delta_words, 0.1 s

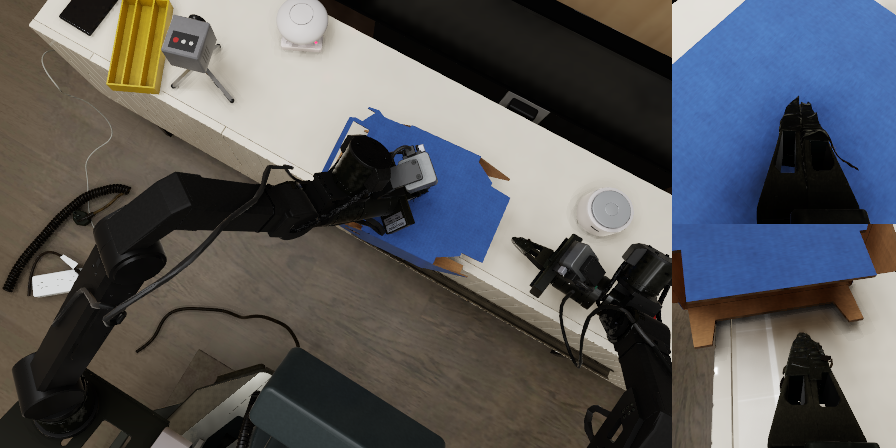R 296 797 116, -73 28 62, 64 -1 77, 0. L 135 739 186, 79 57 24, 29 0 -96, 0. Camera 869, 0 98 18, 100 0 0

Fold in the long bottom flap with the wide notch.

R left 1 tipaway 0 L right 1 near 2 tipaway 0
